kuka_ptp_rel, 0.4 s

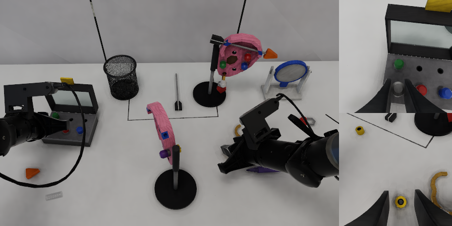R joints 19 111 -36 -28 -26 14, 364 -142 39, 59 40 -70, 56 -83 -1, 31. L joints 1 101 -41 -2 -10 1, 412 303 78, 69 0 -72, 1 -100 1, 15. Camera 2 0 623, 62 0 -78, -1 -100 -1

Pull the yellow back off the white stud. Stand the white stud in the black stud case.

R: GRIP(30.4)
L: PTP_REL {A1 -0.09, A2 0.01, A3 0.05, A4 -0.53, A5 -0.17, A6 0.37}
L: GRIP(0.0)
